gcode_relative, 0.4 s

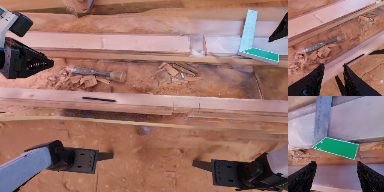R 393 -377 201, 10 19 -98, -24 -95 -21, 71. L 247 300 264, 44 -42 -80, -52 -84 15, 37. Camera 46 12 569, 36 7 -93, 8 -100 -4

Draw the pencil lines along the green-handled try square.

T1 G91 G1 X1.4 Y-0.8 Z-0.6 A2.9 B-7.1 C14.2 S71.8
T2 G91 G1 X-12.3 Y-28.0 Z-15.7 A-3.9 B-5.4 C-15.5 S36.3
